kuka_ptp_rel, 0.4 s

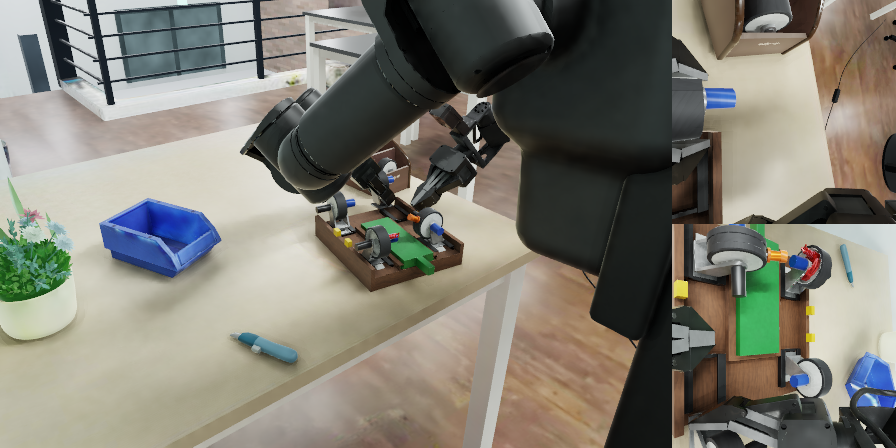R joints -10 -54 36 -117 -20 26 42, 352 -112 72, 14 74 -66, 98 -18 0, 0. L joints -50 11 -66 -68 4 24 -56, 463 -112 51, -6 -64 -76, -99 16 -5, 50. Camera -322 627 551, 69 -54 -47, -62 -79 0

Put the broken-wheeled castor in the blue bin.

R: PTP_REL {A1 1.54, A2 -5.28, A3 -5.99, A4 -6.23, A5 -7.42, A6 7.44, A7 -2.44}
R: GRIP(15.0)
L: PTP_REL {A1 0.72, A2 4.34, A3 6.77, A4 -18.38, A5 3.07, A6 24.30, A7 5.75}
L: GRIP(9.6)
